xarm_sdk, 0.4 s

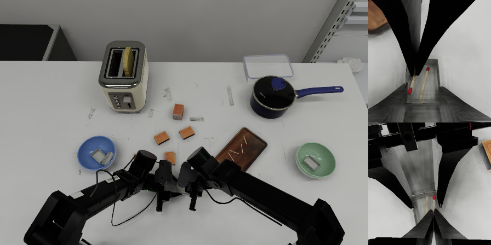R 236 9 33, 11 45 -88, 97 -24 0, 0. L 230 36 14, -3 -81 -59, -100 2 2, 33. Camera -14 23 902, 50 0 -87, 0 -100 1
right.set_servo_cartesian([235.9, 9.2, 33.4, -179.8, -27.8, 75.9])
right.set_gripper_position(4)
left.set_servo_cartesian([230.3, 35.7, 14.5, 178.4, -53.9, -89.9])
left.set_gripper_position(323)

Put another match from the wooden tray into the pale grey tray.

right.set_servo_cartesian([230.4, 8.4, 19.7, -179.8, -27.9, 76.0])
right.set_gripper_position(0)
left.set_servo_cartesian([230.3, 35.7, 14.4, 178.3, -54.0, -89.8])
left.set_gripper_position(309)
